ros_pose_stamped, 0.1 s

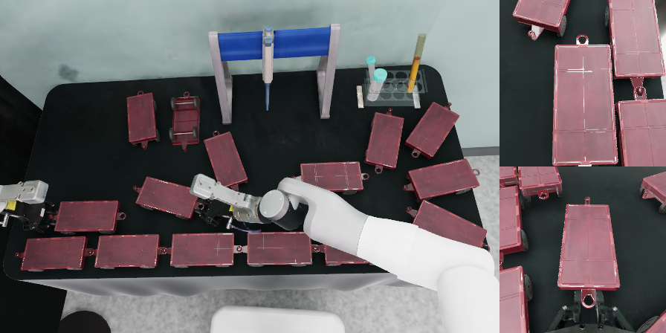R 395 195 36, 19 80 -57, 97 -23 0, 18. L 352 568 51, 1 -35 -94, -100 -5 1, 17. Camera 142 2 886, 39 8 -92, 5 -100 -7
right_pose: {position: {x: 0.3950, y: 0.1946, z: 0.0362}, orientation: {x: -0.696, y: -0.550, z: -0.363, w: 0.285}}
right_gripper: {position: 0.0178}
left_pose: {position: {x: 0.3519, y: 0.5681, z: 0.0505}, orientation: {x: 0.715, y: -0.676, z: 0.126, w: 0.123}}
left_gripper: {position: 0.0168}

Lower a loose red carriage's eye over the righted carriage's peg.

right_pose: {position: {x: 0.3936, y: 0.1931, z: 0.0405}, orientation: {x: -0.692, y: -0.556, z: -0.360, w: 0.288}}
right_gripper: {position: 0.0000}
left_pose: {position: {x: 0.3518, y: 0.5680, z: 0.0505}, orientation: {x: 0.715, y: -0.676, z: 0.126, w: 0.123}}
left_gripper: {position: 0.0000}
